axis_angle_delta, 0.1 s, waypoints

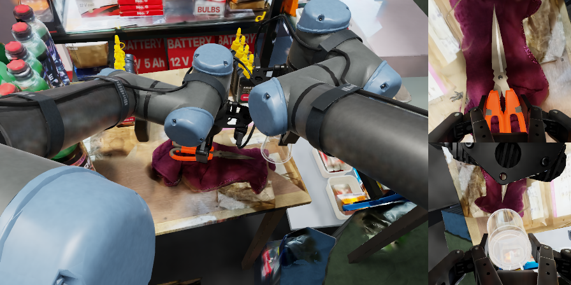R 506 -248 165, 0 0 -100, 100 -9 0, 60. L 532 -75 58, 0 0 -100, -95 31 0, 53. Camera 76 -5 752, 57 -11 -81, -11 -99 6

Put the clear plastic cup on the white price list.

right position: -0.1 0.0 0.0; rotation: 0.03 -0.49 -0.87 0.5
left position: 0.0 0.1 -1.8; rotation: -0.21 -0.07 -0.98 0.9; gripper: 1.2
